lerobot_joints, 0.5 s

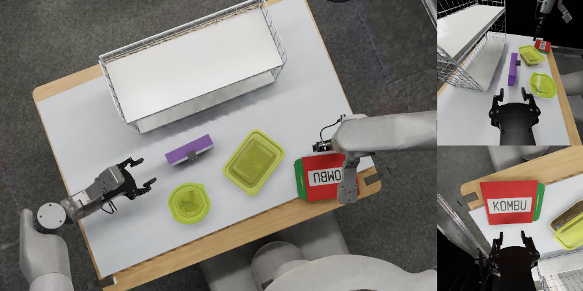R joints 66 50 -118 -103 -36 -5 50, 267 -217 52, -1 1 -100, 26 96 1, 51. L joints -42 52 84 -52 -50 -27 -59, 385 242 110, 12 -83 -55, -98 -20 8, 51. Camera 285 88 1378, 7 -3 -100, -38 -92 0
{"right_j1.pos": 65.5, "right_j2.pos": 50.2, "right_j3.pos": -117.7, "right_j4.pos": -103.2, "right_j5.pos": -35.8, "right_j6.pos": -5.3, "right_j7.pos": 50.4, "right_grip.pos": 72, "left_j1.pos": -41.5, "left_j2.pos": 51.7, "left_j3.pos": 83.6, "left_j4.pos": -52.4, "left_j5.pos": -50.4, "left_j6.pos": -26.9, "left_j7.pos": -58.8, "left_grip.pos": 72}

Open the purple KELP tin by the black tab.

{"right_j1.pos": 65.5, "right_j2.pos": 50.2, "right_j3.pos": -117.7, "right_j4.pos": -103.2, "right_j5.pos": -35.8, "right_j6.pos": -5.3, "right_j7.pos": 50.4, "right_grip.pos": 71, "left_j1.pos": -41.3, "left_j2.pos": 42.5, "left_j3.pos": 82.9, "left_j4.pos": -39.9, "left_j5.pos": -51.0, "left_j6.pos": -35.2, "left_j7.pos": -65.1, "left_grip.pos": 73}
